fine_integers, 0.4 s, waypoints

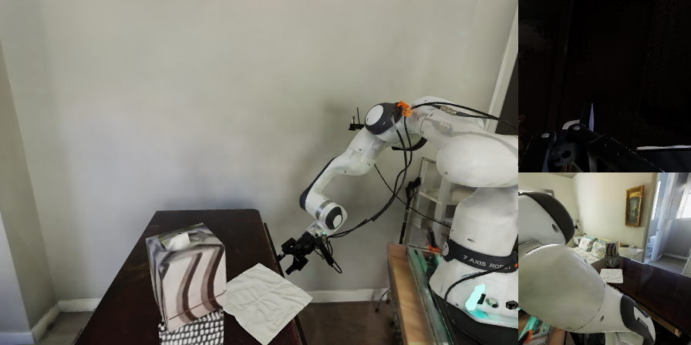R 501 -169 -119, 55 63 -55, 36 42 83, 88. Camera 294 672 513, 34 -90 -27, -93 -36 4
50054,-16860,-11907,8822,23500,12569,8832

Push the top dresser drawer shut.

53247,-15724,-13195,9000,23270,12670,8825
